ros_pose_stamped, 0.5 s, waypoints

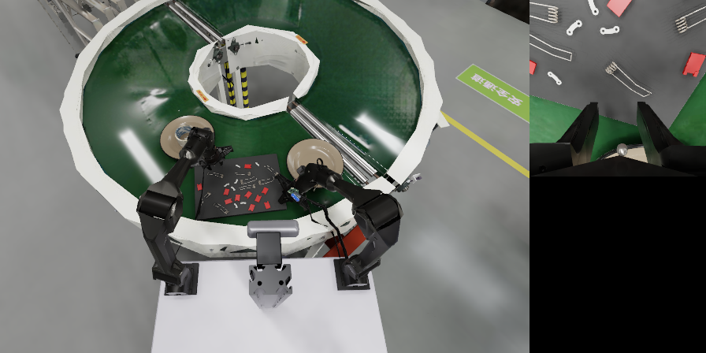R 255 -67 29, -2 44 -90, 73 62 29, 0. L 394 183 80, 15 0 -99, -39 92 -6, 36. Camera -138 11 997, 46 -2 -89, -4 -100 0
right_pose: {position: {x: 0.2550, y: -0.0668, z: 0.0290}, orientation: {x: -0.383, y: -0.895, z: -0.205, w: 0.101}}
right_gripper: {position: 0.0000}
left_pose: {position: {x: 0.3941, y: 0.1832, z: 0.0804}, orientation: {x: -0.201, y: 0.976, z: -0.015, w: 0.076}}
left_gripper: {position: 0.0363}

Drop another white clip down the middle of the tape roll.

right_pose: {position: {x: 0.2545, y: -0.0684, z: 0.0171}, orientation: {x: -0.386, y: -0.895, z: -0.198, w: 0.100}}
left_pose: {position: {x: 0.3433, y: 0.1487, z: 0.0498}, orientation: {x: -0.261, y: 0.965, z: -0.005, w: 0.003}}
left_gripper: {position: 0.0368}
